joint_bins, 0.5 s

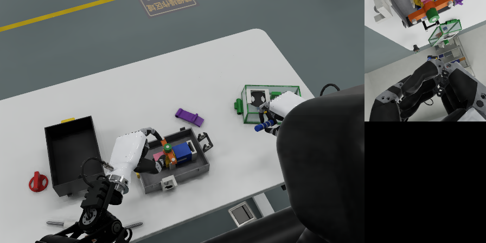R joints 31 -70 19 114 -100 -16 -20, 381 -237 156, 19 70 -69, 93 10 36, 15, tips -67 117 185, -76 159 203, -73 119 151, -92 124 140, -112 129 130. L joints -39 37 -16 -100 85 27 12, 403 45 196, -1 -91 -41, 92 -17 36, 33, tips 49 110 185, 52 180 196, 53 126 143, 74 131 135, 94 134 126. Camera -26 173 968, 51 -22 -83, -39 -92 0

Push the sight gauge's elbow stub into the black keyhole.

109 161 143 148 116 113 84 0 128 128 128 128 128 128 128 128 128 128 128 128 128 128 128 124 87 134 144 167 127 148 88 128 128 128 128 128 128 128 128 128 128 128 128 128 128 128
